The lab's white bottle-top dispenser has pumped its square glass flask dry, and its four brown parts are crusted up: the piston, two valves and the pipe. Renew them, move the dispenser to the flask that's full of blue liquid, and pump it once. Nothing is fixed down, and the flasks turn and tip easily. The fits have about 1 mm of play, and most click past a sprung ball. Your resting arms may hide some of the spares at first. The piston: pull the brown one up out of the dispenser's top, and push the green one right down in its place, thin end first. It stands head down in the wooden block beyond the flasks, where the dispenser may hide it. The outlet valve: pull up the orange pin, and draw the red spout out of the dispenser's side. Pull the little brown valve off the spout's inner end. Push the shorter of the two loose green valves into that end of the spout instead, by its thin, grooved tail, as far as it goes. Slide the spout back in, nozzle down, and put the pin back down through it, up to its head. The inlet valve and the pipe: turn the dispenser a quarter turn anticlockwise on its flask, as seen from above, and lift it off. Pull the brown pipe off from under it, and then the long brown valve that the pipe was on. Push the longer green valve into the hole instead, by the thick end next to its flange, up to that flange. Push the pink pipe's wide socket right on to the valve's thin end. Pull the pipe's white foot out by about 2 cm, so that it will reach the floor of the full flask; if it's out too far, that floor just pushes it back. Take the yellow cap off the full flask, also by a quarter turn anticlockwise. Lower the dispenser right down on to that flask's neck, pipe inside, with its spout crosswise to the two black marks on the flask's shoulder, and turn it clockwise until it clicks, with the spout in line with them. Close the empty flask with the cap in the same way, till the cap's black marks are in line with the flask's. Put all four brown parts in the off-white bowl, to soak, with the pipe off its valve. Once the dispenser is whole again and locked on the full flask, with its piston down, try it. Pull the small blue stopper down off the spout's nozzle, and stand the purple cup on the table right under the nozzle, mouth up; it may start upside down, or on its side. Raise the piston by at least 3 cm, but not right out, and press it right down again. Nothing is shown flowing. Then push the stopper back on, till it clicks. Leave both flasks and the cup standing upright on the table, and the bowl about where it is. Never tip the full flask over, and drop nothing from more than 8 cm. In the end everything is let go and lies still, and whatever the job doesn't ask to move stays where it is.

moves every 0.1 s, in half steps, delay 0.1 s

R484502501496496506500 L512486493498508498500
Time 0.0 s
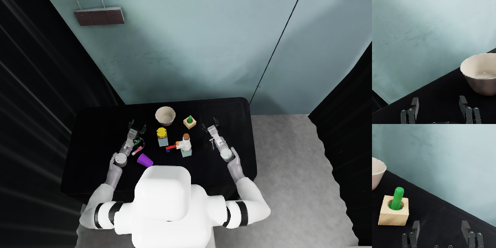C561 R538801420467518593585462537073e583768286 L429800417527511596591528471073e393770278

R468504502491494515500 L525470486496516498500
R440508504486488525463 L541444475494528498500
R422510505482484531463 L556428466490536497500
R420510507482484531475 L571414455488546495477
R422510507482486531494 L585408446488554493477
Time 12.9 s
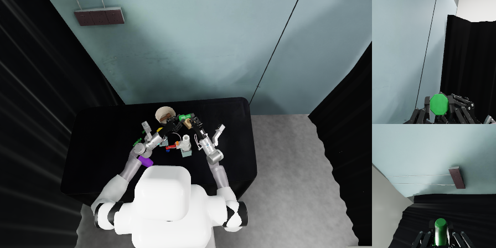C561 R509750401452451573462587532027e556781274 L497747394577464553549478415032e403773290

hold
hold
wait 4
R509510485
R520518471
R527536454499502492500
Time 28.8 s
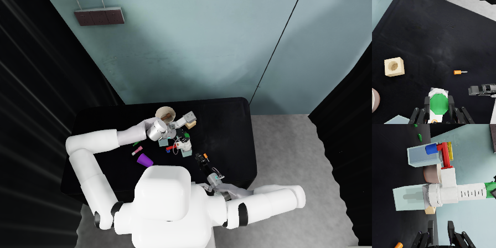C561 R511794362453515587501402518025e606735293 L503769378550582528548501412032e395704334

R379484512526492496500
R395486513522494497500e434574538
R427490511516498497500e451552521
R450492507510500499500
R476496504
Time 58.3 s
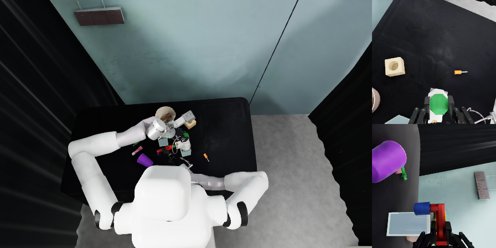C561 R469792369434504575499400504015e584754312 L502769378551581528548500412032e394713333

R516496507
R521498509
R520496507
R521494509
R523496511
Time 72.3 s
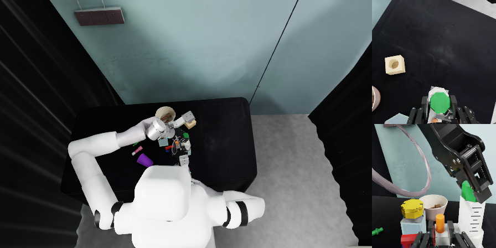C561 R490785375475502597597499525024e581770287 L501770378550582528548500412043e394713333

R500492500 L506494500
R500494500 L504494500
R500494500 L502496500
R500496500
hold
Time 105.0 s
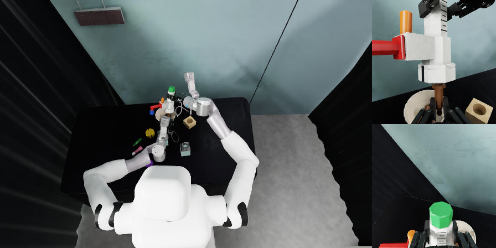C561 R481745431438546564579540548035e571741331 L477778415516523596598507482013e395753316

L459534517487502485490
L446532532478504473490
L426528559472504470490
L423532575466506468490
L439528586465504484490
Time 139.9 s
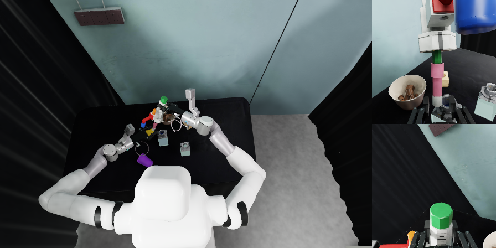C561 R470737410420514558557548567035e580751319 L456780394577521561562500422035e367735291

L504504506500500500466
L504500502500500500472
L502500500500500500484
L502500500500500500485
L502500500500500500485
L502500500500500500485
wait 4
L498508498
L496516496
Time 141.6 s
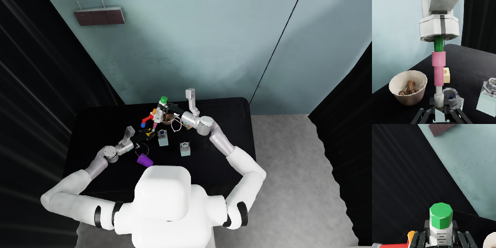C561 R470737410420514558557548567035e580751319 L455785394576521561563500422016e368737291

L496508498
hold
hold
L498502500500500500517
L498502500500500500517
L500500500500500500514
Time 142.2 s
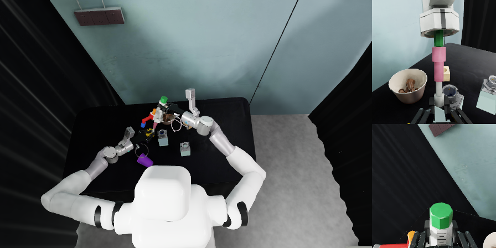C561 R470737410420514558557548567035e580751319 L454787394576521561563500422022e368737291

hold
hold
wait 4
R499496488504490498490 L487496489
R496492476510482495490 L473492480
R498492470517472491490 L464498476500502502500
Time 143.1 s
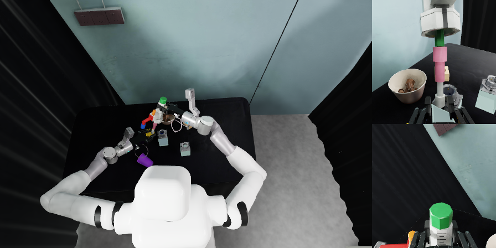C561 R469736407417513554553546571035e581749319 L453786393577521561562500422031e368736290

R498494462521464489490 L466500476500506502500
R500492464525456488490 L481518489498514502500
R498492466531448486490 L492536503498522504500
R499496478531446486490 L507556518498536506540
R497494484531448488490 L514572525499546508540
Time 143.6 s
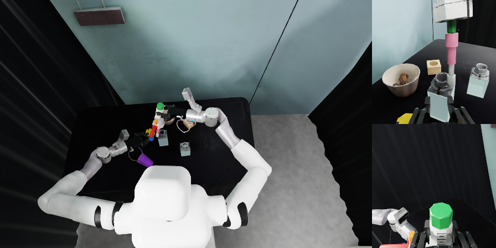C561 R468733396403513519521522595035e583741323 L450791388585523548549500413036e369736292

R495496490527456488490 L514572531499544508529
R496498494521464491490 L512566531498540506511
R496498496516474493490 L508548526498528506500
R496500500510484495490 L505532522500516504500
R498500502504494498490 L501514512500508502500
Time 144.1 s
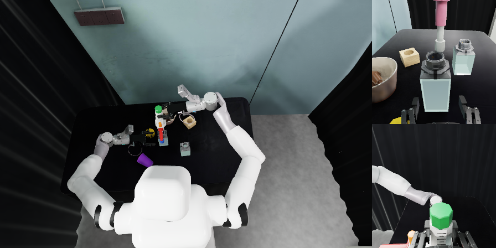C561 R467733392403520486486500599035e574732334 L453807393595529514514501401071e386747313

L501504508
L498498504
hold
hold
hold
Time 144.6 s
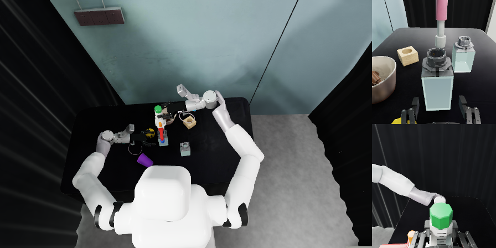C561 R466733392403521486486500599035e573731335 L453808394595529513513501401071e389748316

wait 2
R501504508
R499508514
R497514508
R498518502
R500522498
R498524498
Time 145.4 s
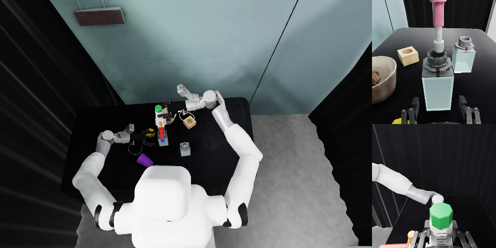C561 R467735395403521487486500599035e572731335 L453808394595529513514501401071e389748316

R496532500e500498500
R496538500e498500500
R498546500
R498544502
R496544500
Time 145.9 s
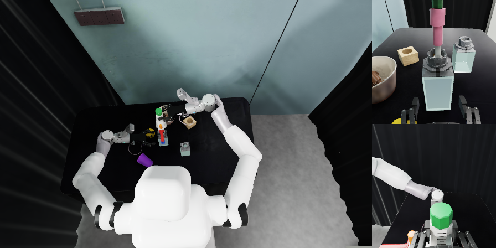C561 R466745395403521487486500599035e571732335 L453808394595529513514501401071e389748316

R496538498
R498522498
R498510498
hold
R498500496
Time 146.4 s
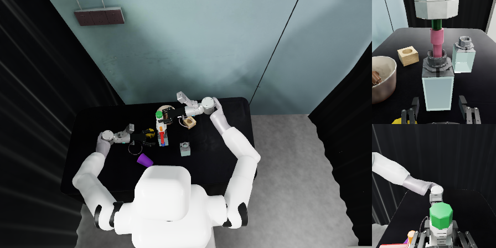C561 R466749395403521487487501599035e570734335 L453808394595529513514501401071e389748316

hold
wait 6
R500510502 L512504501
R500520504 L524508502
R498526506 L536512502
R498524502 L538512502
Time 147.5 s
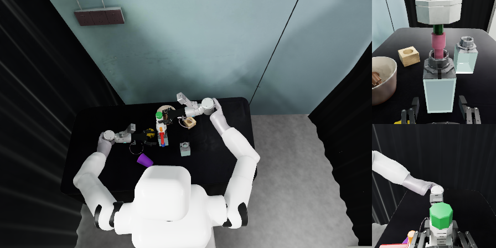C561 R466752396403521486486500599035e569735335 L457808395595529514514501401071e390748317

R498522500 L534512500
R500520500 L530512500
R498524500 L518508499
R498526500e494496504 L508504497
R496528498e494494504 L502504498
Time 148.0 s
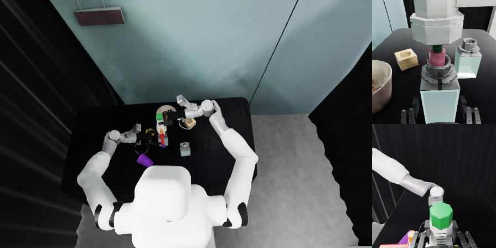C561 R465757395403520486486500599035e568737335 L462810395595529513514501401071e393750318

R498530502
R498526502 Le496492504
R496526500 Le494490504
R498522498
R498520498 L498496502
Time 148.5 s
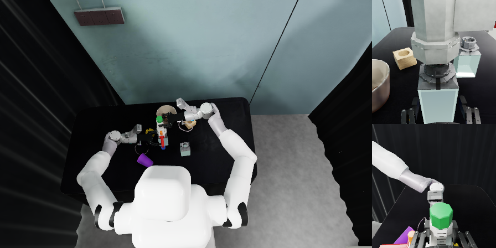C561 R465763396403521486486500599035e567737335 L463811395595529513513500401071e393749318

R500518500
R500516500
R500516500
R498516500e494492504
R500520500e494492506
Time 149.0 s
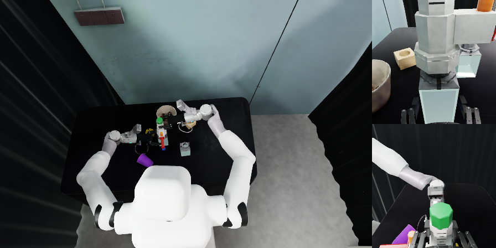C561 R465767395403520486486501599035e566738335 L462811395595529513514501401071e393749319

R500518502
R500516502
R500516500
R500512500
R500508500
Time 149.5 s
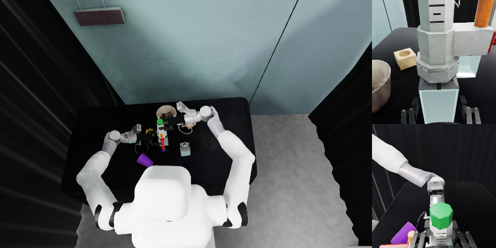C561 R465769395403520486486500599035e565738335 L462810395595529513514501401071e393749319

R500506500
R500506500
R500508500
R500506500
R500506500
R500506500
R502506500
R502506500
R502506500
R502506500
R502506500
R502506500
R502510500
R502508500
R502508500
R502508500
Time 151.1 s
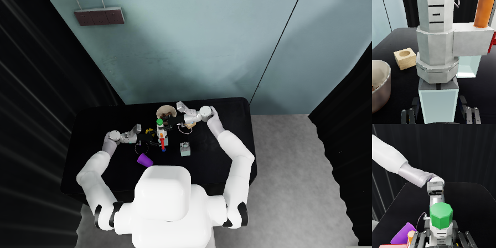C561 R464769396403520486486500599035e564738335 L462810395595529513514501401071e393749319

R502508500
R502508500
R502508500
R502508500
R502508500
R502508500
R502508500
R502508500
R502508500
R502508500
R502500500
R502490500
R502482500
R502474500
R502468500
R500464502
R500462502
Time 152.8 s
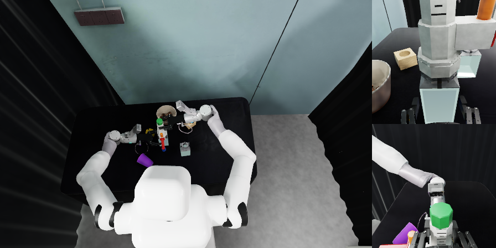C561 R465767395403522486486501599035e566737335 L462810395595529513514501401071e393749319

R500460502
R500460502
R500460504e506476506
R500460504e506474506
R500464502
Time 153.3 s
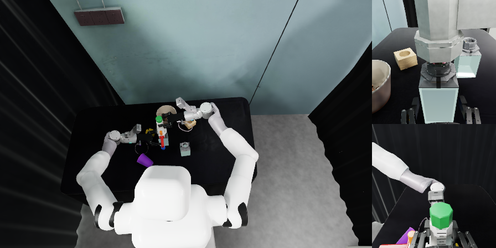C561 R465760395403521486486501599035e568733336 L462810395595529513514501401071e393749319

R500464500
R500462500
R500462502
R500460502
R500462502
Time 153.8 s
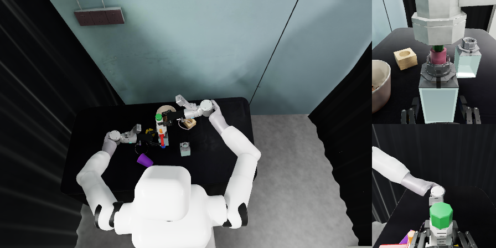C561 R465756395403522486486501599035e570731336 L462810395595529513514501401071e393749319

R500464502
R500472502
R500480502
R500484502
R500484502
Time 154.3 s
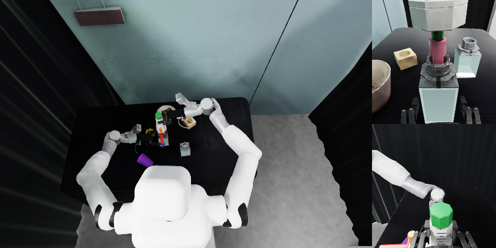C561 R465752395403522486486501599035e570729336 L462810395595529513514501401071e393749319

R500484502
R500484502
R500488500
R500494500
hold
hold
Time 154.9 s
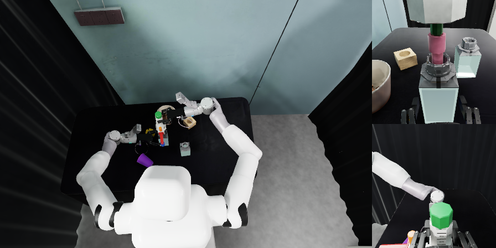C561 R465751396403521486486501599035e571729336 L462810395595529513514501401071e393749319

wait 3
R502508500500504502490 L502500502500504500500
R506518500500508502490 L506500502500508500500
R508524497 L506500504500506500500
R506522496
R502522496
R500524498
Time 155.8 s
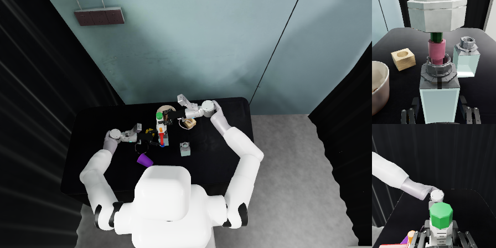C561 R466753396402519490490500599035e572731335 L463811395595529510510501401071e396749321

R500528500
R496530498
R496534496
R496534496
R498532496
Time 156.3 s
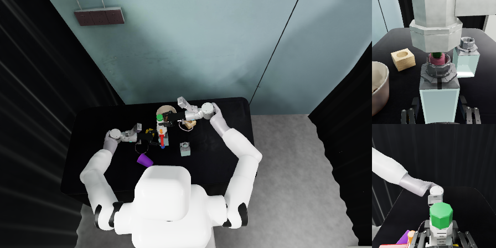C561 R466759396402520490490500599035e571733335 L463811395595529510510501400071e396749321

R498528498 Le496490506
R498524498 Le496488506
R498522496 L498506496
R500520496
R500520496
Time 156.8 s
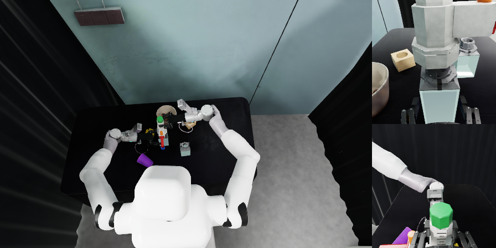C561 R465764396402520490490500599035e569735335 L463810395595529509510501400071e396748322

R498520496
R498520496
R500524496
R500528498
R500532496
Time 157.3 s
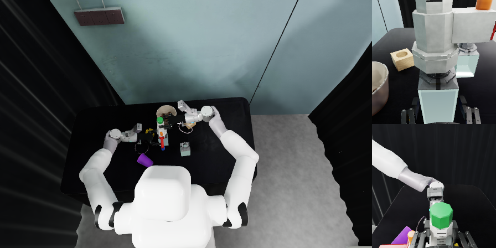C561 R465765396402518490489499599035e568736335 L463811395595529509510500400071e395748322

R502536496
R504536498
R504520498e502494502
R500508498e502492502
R502508498
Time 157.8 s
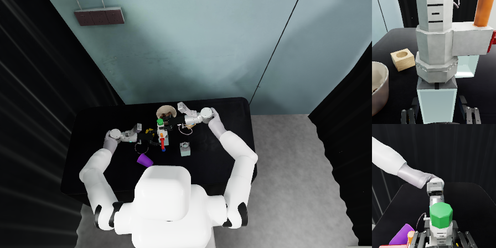C561 R465769396402519490490500599035e568737335 L463811395595529509510501400071e395747322

R502508498
R500508498
R500506498
R500506498
R500506498
R500506498
R500504498
R500504498
R502504498
R502504500
R502504500
R502504500
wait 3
R500506500
R500508500
R502508500
R502508500
R502508500
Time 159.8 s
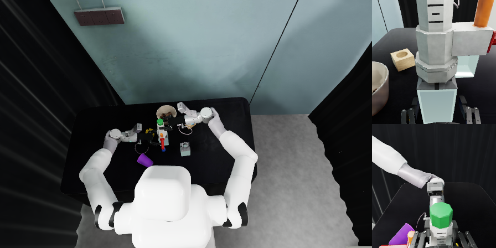C561 R465769396402519490489500599035e568736335 L463811395595529509510501400071e395747322

R502508500
R502508500
R502508500
R502508500
R502508500
R502508500
R502508500
R502508500
R502508500
R502508500
R502498500
R502490500
R502482500
R502472500
R500466502
R498460502
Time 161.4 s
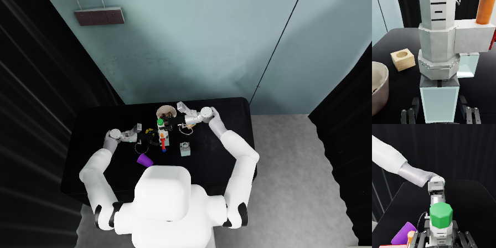C561 R466769395403522489489501599035e569735335 L463811395595529509510501400071e395747322

R496456504502502506490
R496452504502502506490
R498452504
R498452504
R498452506
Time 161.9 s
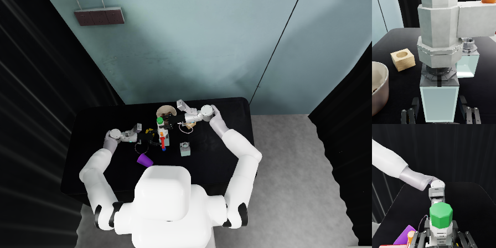C561 R466763395403522490490501599035e571733335 L463811395595529509510501400071e395747322

R496452506
R496452506502500506490
R496452504
R498452504
R498452504
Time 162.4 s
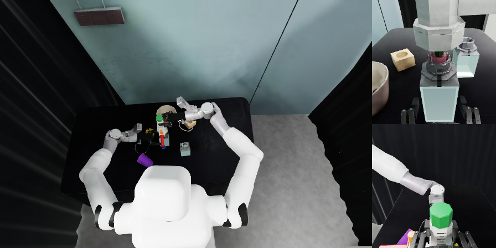C561 R466757395403522490490501599035e572730335 L463811395595529509510501400071e395747322

R498454504
R496456504
R496464504
R498472502
R498476502
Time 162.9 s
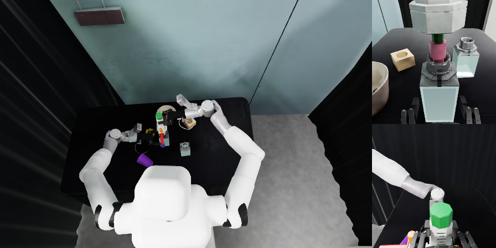C561 R466753395403522490490501599035e573729335 L463811395595529509510501400071e395747322

R498476504
R498476504
R498476504
R498484502
R498492500
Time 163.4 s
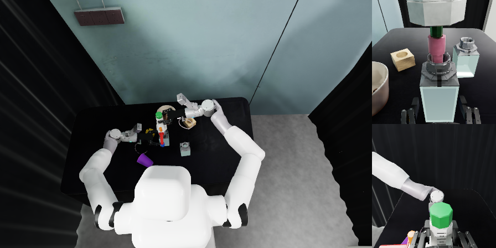C561 R465751396403520490490501600035e573728335 L463811395595529509510501400071e395747322

R498494500
hold
hold
hold
hold
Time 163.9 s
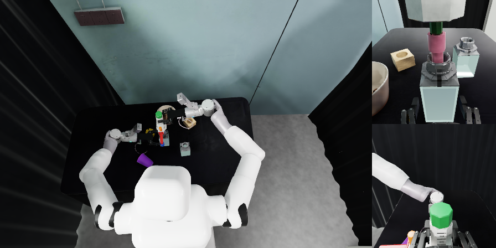C561 R465750396402520490490500600035e573728335 L463811395595529509510501400071e396747322

R506508500500502502490 L506500500500504500500
R512516499498506502490 L510498499500506500500
R514524499 L510498501
R508524497 L504500502
R504522498
R502524500
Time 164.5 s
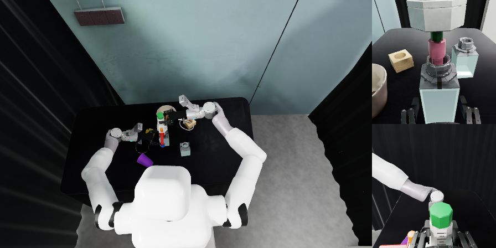C561 R467753396402518493493500600035e575730334 L464811395595529507507501400071e398748323

R500528500
R498532498
R498536498
R498536498
R498534496
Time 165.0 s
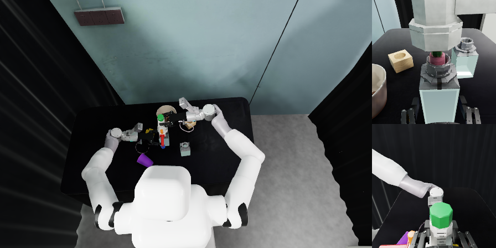C561 R467759396402518493493500600035e574732334 L464811395595529507507501400071e398748323

R498532496
R500526498 Le501490508
R500524498 Le501490508
R500522498 L498504498
R500522498
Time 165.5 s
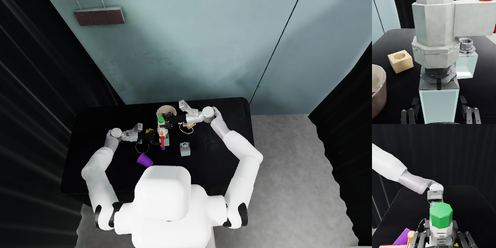C561 R466764396402518493493500600035e572734334 L464810395595529507507501400071e398747324

R502520498
R502520498
R500524498
R500528498
R500530498
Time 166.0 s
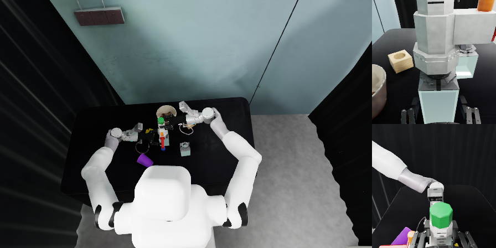C561 R466765396402517492492500600035e571736334 L464810395595529507507500400071e398746324

R504534498
R502518500
R502512498
R502510498
R502510498
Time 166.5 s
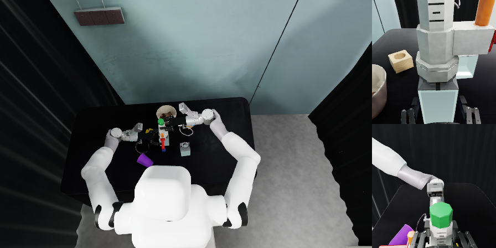C561 R466769396402518493493500600035e570737334 L464810395595529507507501400071e398746324

R502510498
R502510498
R502508498
R502508498
R502508498
R500506498
R500504500
R502504500
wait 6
R500506500
R500508500
R500506500
R500506500
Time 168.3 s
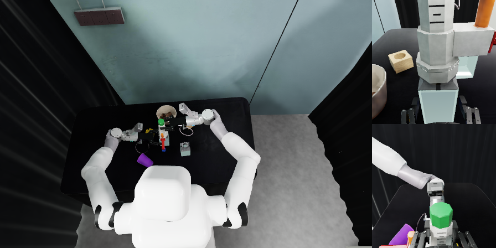C561 R466769396402518493493500600035e570737334 L464810395595529507507501400071e398746324

R500506498
R500506498
R500506498
R500506498
R500506498
R500506498
R500506498
R500506498
R500506498
R500506498
R500506498
R500498498
R500488498
R500480498
R500472500
R498464502
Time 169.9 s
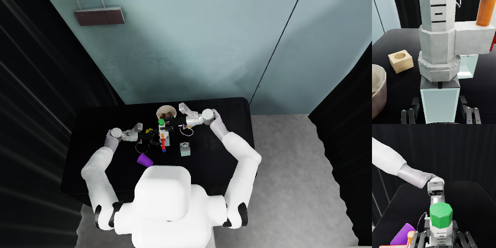C561 R467769395402520493493502600035e571736333 L464810395595529507507501400071e398746324

R496456502504500504490
R494452502504500506490
R494450504504500506490
R494450504504500506490
R494448504504500506490
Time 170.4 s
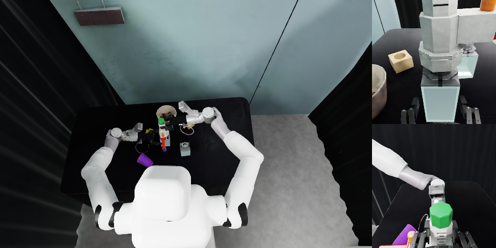C561 R467765395402521493493502600035e573734333 L464810395595529507507501400071e398746324

R494448504502500506490
R494446504502500506490
R494448504504500506490
R494448504504500506490
R494448502504500506490
